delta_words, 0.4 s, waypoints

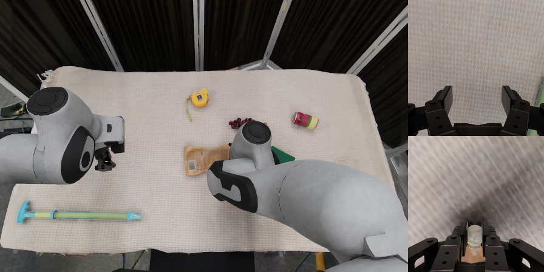R 122 840 223, -3 100 -1, -59 -2 -81, 16. L -278 689 225, -1 100 1, 13 2 -99, 56. Camera 867, 1 92 39, 100 -1 0

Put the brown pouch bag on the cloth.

R right 2 up 14 away 2 tipaway 1 tipright 2 open 30 L right 34 up 2 away 29 tipnear 1 cw 9 tipright 8 open 1
